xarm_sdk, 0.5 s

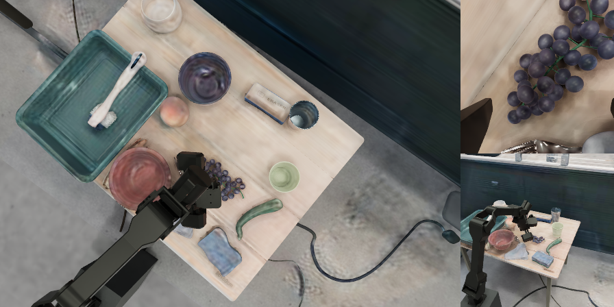R 464 -80 73, 43 -7 -90, -78 -54 -32, 85. Camera 512 -146 948, 6 5 -100, 56 -83 -1
arm.set_servo_cartesian([463.9, -79.9, 73.1, -160.2, -16.6, -61.0])
arm.set_gripper_position(836)

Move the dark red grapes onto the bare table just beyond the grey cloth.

arm.set_servo_cartesian([457.8, -78.7, 99.4, -160.2, -16.7, -61.0])
arm.set_gripper_position(837)
